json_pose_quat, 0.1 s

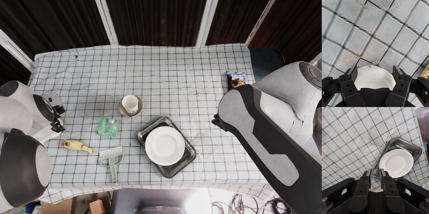R 463 -203 251, 7 29 -95, -88 46 7, 16. L 509 479 24, 0 0 -100, -84 -55 0, 66. Camera 233 -17 865, 40 2 -92, 3 -100 -1
{"right": {"position": [0.463, -0.203, 0.251], "rotation": [0.108, -0.508, 0.848, 0.107], "gripper": 0.016}, "left": {"position": [0.509, 0.479, 0.024], "rotation": [0.001, 0.880, -0.475, 0.001], "gripper": 0.066}}

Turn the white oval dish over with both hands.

{"left": {"position": [0.498, 0.500, 0.022], "rotation": [-0.003, 0.861, -0.509, -0.001]}}
